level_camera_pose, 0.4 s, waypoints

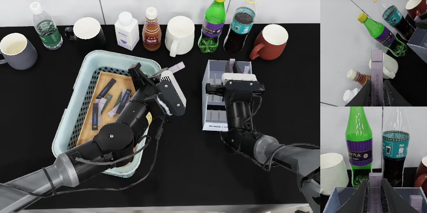R 197 699 426, 1 12 99, 100 1 -1, 13. L 19 595 339, 40 36 84, 49 69 -53, 13. Camera 856, 1 91 41, 100 -1 0
R549675357501512599600501499013 L505649335540536584549569447013

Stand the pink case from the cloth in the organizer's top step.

R550683356501512599600501499008 L505649335540536584549569447007
